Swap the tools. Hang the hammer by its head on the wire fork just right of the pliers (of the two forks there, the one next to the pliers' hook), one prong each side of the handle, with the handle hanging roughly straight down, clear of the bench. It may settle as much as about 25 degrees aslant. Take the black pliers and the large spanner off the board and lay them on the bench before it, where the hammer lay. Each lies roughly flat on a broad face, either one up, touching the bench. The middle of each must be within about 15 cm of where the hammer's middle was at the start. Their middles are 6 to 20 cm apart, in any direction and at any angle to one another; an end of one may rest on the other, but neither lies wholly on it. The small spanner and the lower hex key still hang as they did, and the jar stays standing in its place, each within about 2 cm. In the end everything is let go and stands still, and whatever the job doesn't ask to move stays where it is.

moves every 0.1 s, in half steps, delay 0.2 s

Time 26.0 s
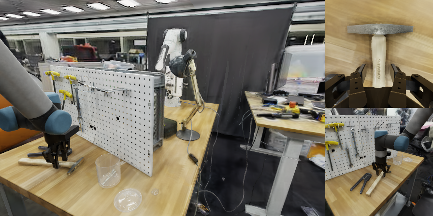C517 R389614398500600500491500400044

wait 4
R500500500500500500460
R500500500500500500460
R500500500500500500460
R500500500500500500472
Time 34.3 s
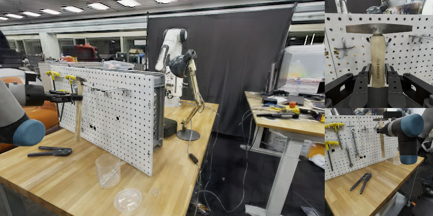C517 R416540407574517565566499425024

R515506512
R514506514
R513504511
R511504511
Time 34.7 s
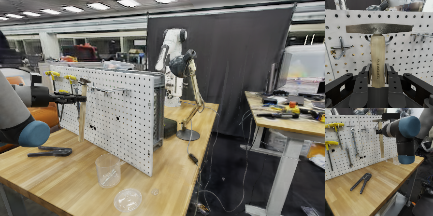C517 R418542409574518565566499425024

R510504508
R509504510
R508502507
R508502507
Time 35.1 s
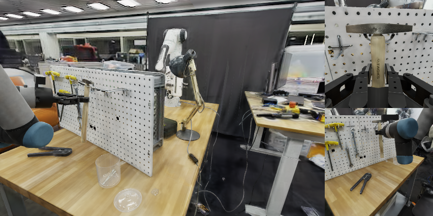C517 R420543410574518565566499425024

R508502507
R506500507
R506500507
R505500504
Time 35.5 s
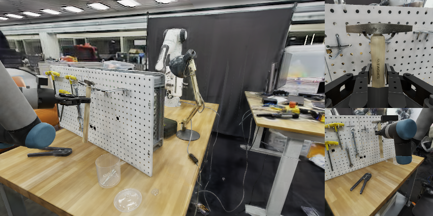C517 R421544411574518565566499425024

R507502505
R507500505
R506500507
R504500506
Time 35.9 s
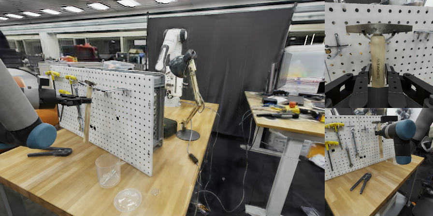C517 R421544412574518565566499425024

R504502506
R505502504
R507500505
R507500505
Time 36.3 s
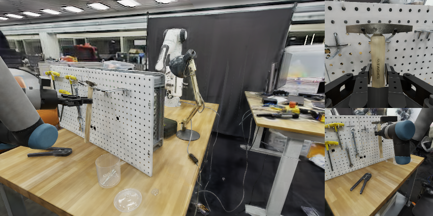C517 R422545412574518565566499425024

R506500507
R504500506
R503500503
hold
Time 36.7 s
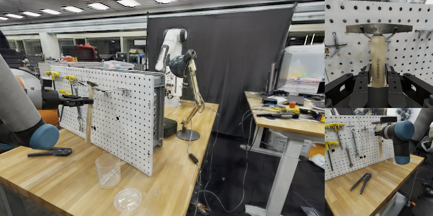C517 R423545413574517565566499425024

hold
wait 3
R500500500500500500520
R500498500500500500520
R500498500500500500520
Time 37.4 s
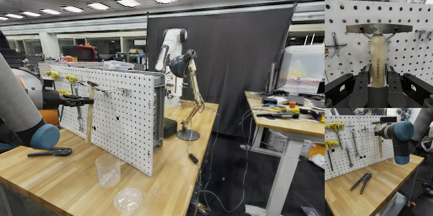C517 R423545413574517565566500425028

R500498500500500500513
hold
hold
hold
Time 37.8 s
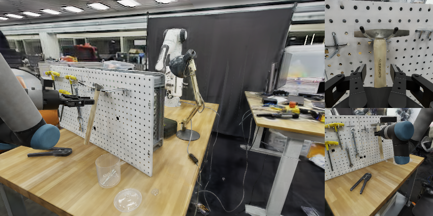C517 R423545413574517565566500425044

hold
hold
hold
R485502516
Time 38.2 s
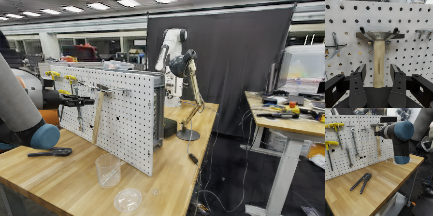C517 R423545413574517565566500425044

R449508556504500495500
R396520600506500489500
R343534623509500486500
R310544612509500488500
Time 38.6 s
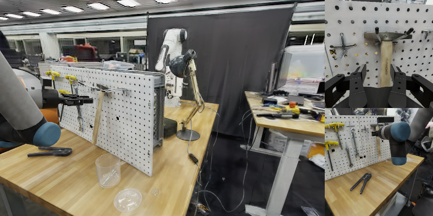C517 R415545422575514565566499425044

R312548581509502493500
R362538544506502496500
R432524517
R482512504
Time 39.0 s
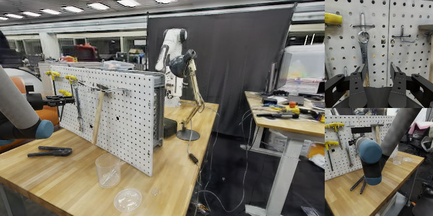C517 R383552438576505565565500424044

R498508499
R498508499
R498508499
R498506499
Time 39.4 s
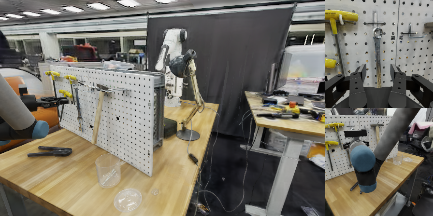C517 R381553439576505565565500424044

R501502498
hold
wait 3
R508502507503500499488
R514504514503500497488
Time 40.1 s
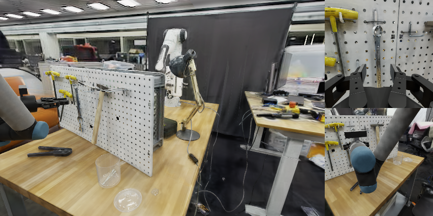C517 R381553439576505565565500424044

R519504518504500495488
R518504515
R518504515503500497500
R517504513
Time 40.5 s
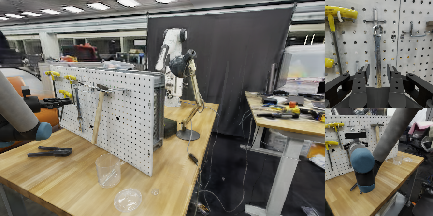C517 R384554441576502565565500424032

R513502511503500497500
R512502509
R511500511
R513500511
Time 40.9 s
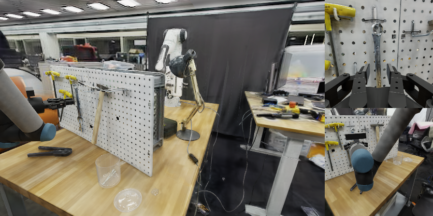C517 R386555443576500565565500424032

R511500511
R510502508
R508502507
R508500507
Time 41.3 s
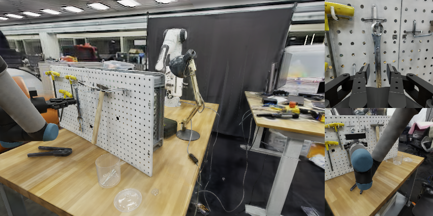C517 R388555444576500565565500424032

R508500507
R508500507
R508500507
R506500507
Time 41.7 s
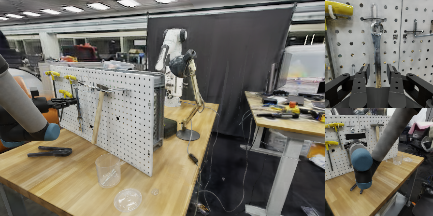C517 R389555445576500565565500424032

R506500507
R506502507
R506502507
R507502505
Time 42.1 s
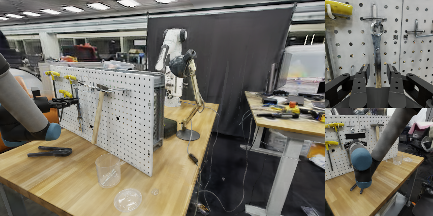C517 R390555446576500565565500424032

R507500505
R507500505
R506500507
R506500507
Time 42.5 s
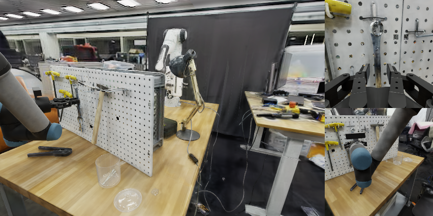C517 R390555447576500565565500424032

R504502506
R503502503
hold
hold
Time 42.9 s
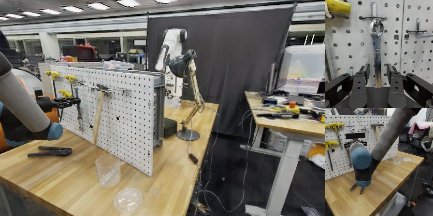C517 R391555447576500565565500424032

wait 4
R500500500500486500500
R500500500500470500500
R500498500500458500500
R500494500500458500500
R498492499500460500500
R498492499500460500500
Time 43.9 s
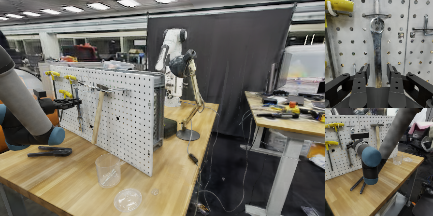C517 R391556448558501582582500442032

R499492497503460499500
R499492497503460499500
R499492497502474501500
R499492497500490500500
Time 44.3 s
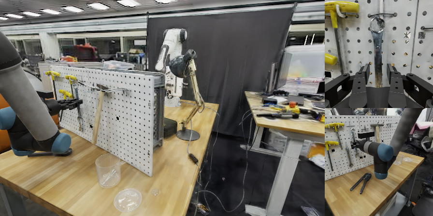C517 R391556448536500593593500464032

R499490497
R499492497
R499492497
R499492497
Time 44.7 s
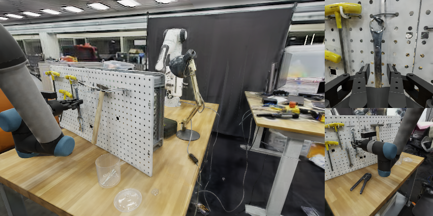C517 R391556448534501594594500466032

R499494497
hold
hold
hold
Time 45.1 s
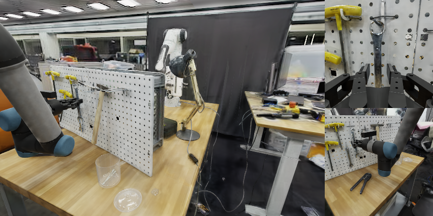C517 R391555447534500594594500466032

R500500500500500500468
R500500500500500500468
R500498500500500500469
R500498500500500500484
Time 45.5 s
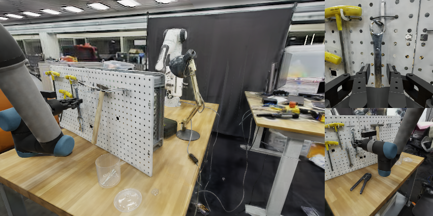C517 R391555447534500594594500466014

R500500500500500500487
R500500500500500500487
R498496499500500500487
R499494497
R495492492
R490492486
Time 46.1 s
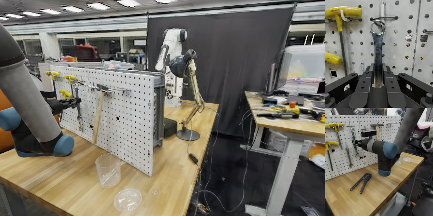C517 R391554447534500594594500466013

R485492482
R486492480
R485492477
R483494477
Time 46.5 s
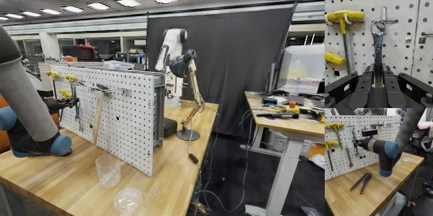C517 R389553444534501594594500466013

R482496474
R482498474
R486506474497504507490
R490512475493510514490
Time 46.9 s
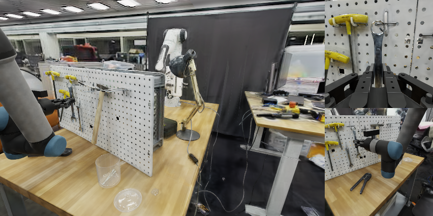C517 R386553440534501594594500466013

R495514479492510516490
R496516482490512515490
R498520482489512517490
R499524480486514520490
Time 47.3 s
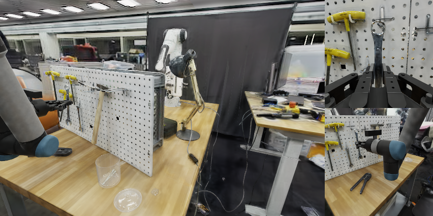C517 R384556435540510591591507460013

R500524478488514521490
R500524478488516521490
R500524478488516521490
R500524478486516520490
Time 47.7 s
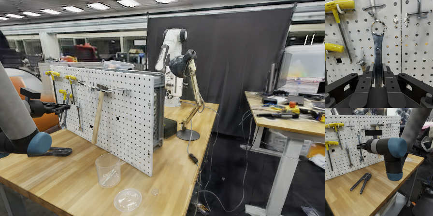C517 R384560432545521587586514451013

R498526478486514520490
R498526478486514520490
R500526478488514521490
R500524478488516521490
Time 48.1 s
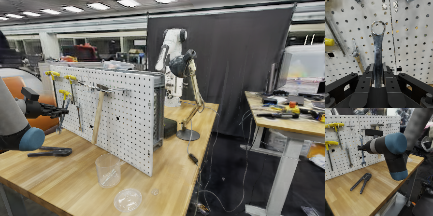C517 R384565428550535580579520442013

R500524478488516521490
R498524478486516520490
R500526478486514520490
R500526478486514520490
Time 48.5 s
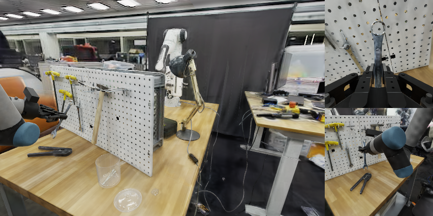C517 R384569424552548571570525433013

R500526478488514521490
R500526478488516521490
R501528479488516521490
R500518487491510514490
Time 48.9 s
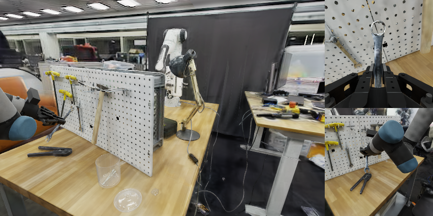C517 R384575420550562560558527423013

R501518485491510512490
R502520484491510514490
R501526479489514519490
R501520485492510516490
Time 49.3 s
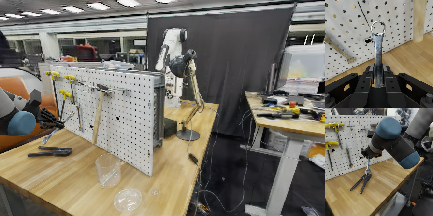C517 R384579417548570553550527418013

R501520485493510514490
R502522484490512515490
R503528480487514518490
R501520485491510514490
